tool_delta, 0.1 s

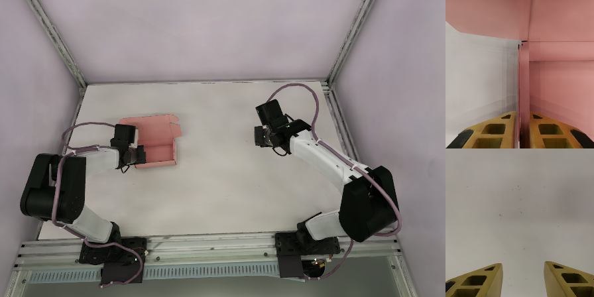R 154 746 515, -3 82 57, 100 0 5, 30. L -324 868 509, -8 85 52, 99 3 11, 6. Camera 900, 1 85 53, 100 -1 0

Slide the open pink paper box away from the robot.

R500500500500500500501 L510493499495507504494
